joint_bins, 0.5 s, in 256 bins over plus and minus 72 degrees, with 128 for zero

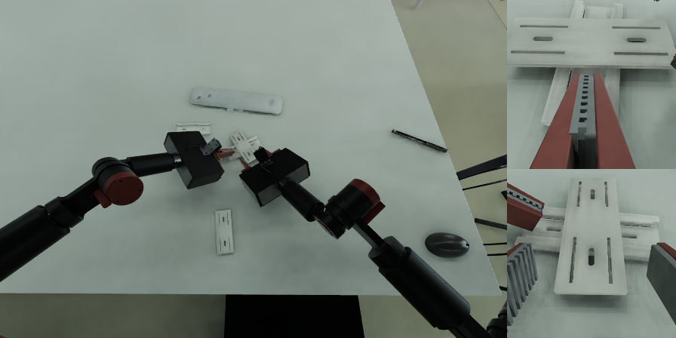R joints 134 -122 -116 -36 -14 33 14, 510 163 36, 70 45 -56, 54 -84 -1, 57. L joints -113 -53 143 -91 -66 30 32, 528 232 25, 43 -67 -60, -84 -54 0, 0. Camera 265 159 561, 37 0 -93, 0 -100 0

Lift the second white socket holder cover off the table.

121 155 117 92 208 152 54 210 146 122 130 81 215 181 33 178
